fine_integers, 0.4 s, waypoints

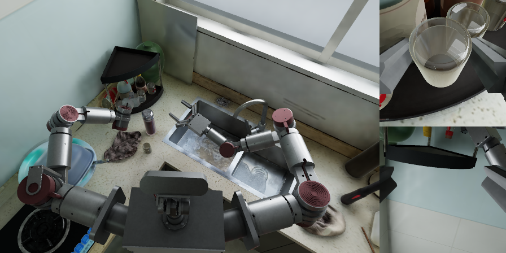R 528 49 254, 62 78 5, -77 62 -18, 82. L 713 313 83, 74 10 -67, 13 -99 0, 55. Camera -192 -30 1200, 54 0 -84, 4 -100 2
52814,4915,25384,-7992,13309,5776,8175,71252,31293,8319,-28135,-1808,-12611,5460

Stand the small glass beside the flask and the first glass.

52817,4913,25379,-7994,13304,5788,8260,71003,30853,11841,-28202,-1886,-12692,4299
